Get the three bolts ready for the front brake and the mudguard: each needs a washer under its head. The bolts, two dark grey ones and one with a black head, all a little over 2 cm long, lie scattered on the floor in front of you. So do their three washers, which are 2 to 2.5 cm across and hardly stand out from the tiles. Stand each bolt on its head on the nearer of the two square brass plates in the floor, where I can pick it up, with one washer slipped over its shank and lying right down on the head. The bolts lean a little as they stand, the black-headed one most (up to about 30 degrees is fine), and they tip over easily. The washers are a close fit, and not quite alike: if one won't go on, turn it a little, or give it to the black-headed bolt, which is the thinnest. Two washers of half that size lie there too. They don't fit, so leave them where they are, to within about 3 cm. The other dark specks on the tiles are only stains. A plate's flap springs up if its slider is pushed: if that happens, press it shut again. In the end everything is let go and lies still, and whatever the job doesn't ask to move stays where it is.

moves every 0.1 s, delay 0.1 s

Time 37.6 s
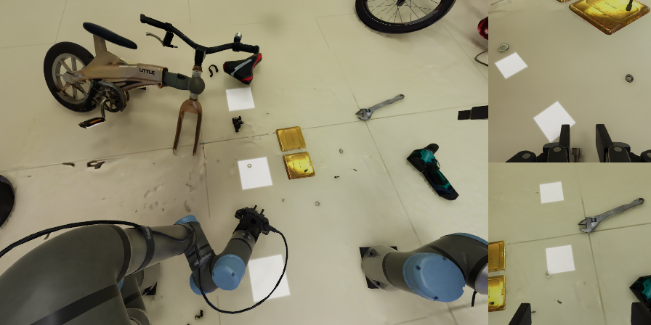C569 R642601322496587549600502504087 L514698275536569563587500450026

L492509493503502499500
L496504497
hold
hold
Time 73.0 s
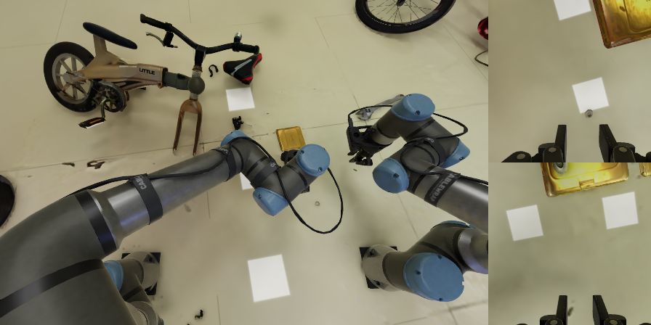C569 R613678326500600499505501600026 L546685290500600500599500489032

R554480508501514500500 L568523486500504500500
R553481508501513500500 L565526486500504500500
R551481507500513500500 L552531488
R551481507500513500500 L543533491
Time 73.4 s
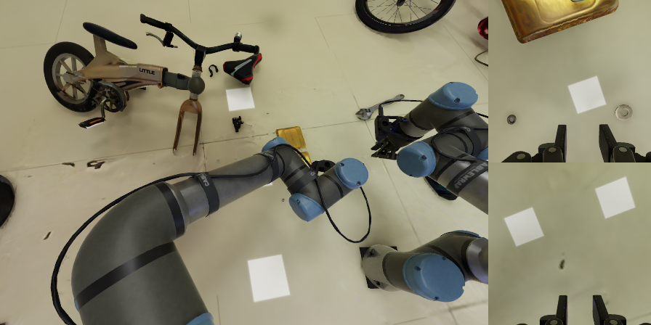C569 R633671329500600499522500598026 L569694286500600500599500484032

R551481507500513500500 L529528494499501500500
R551482507500513500500 L522521495
R539487505500510500500 L510510497
R526491504500507500500 L504505498
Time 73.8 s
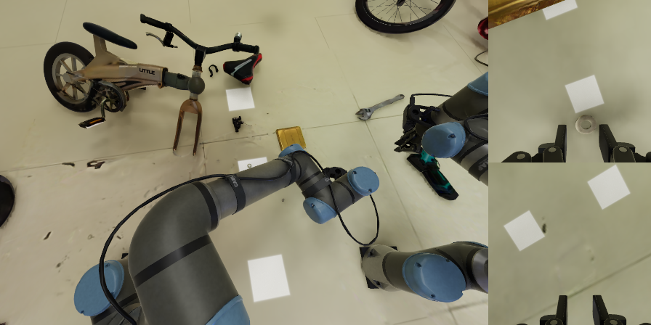C569 R650664332500600499537501593026 L578702284500600499599500483032

R511496502
R505498501
hold
hold
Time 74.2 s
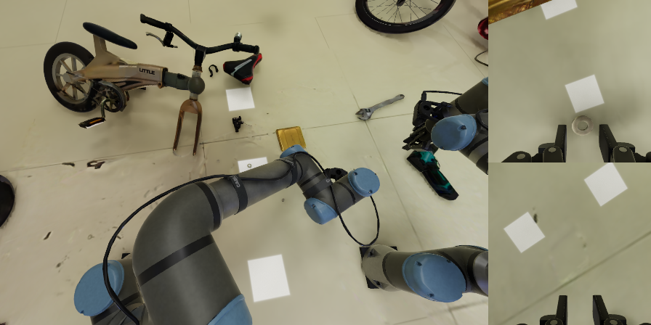C569 R653663332500600499540501592026 L578702284500600499599500483032

L501504501500491500495
L501507503500482501495
L501507503500483501495
L500505503500491500500
L499503501
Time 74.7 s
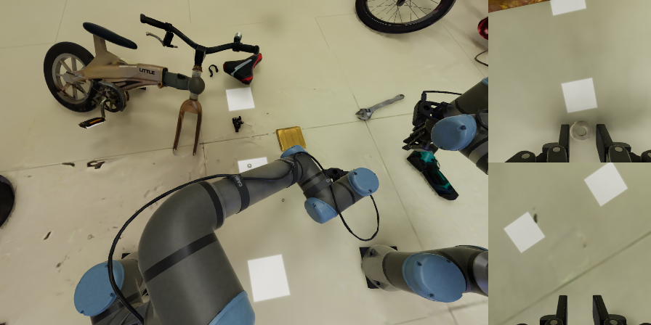C569 R653663332500600499540501592026 L578704284500600500600500500027

L499503501
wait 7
L500501500
hold
hold
hold
hold
hold
hold
L500499500
L500497500
L500499500
hold
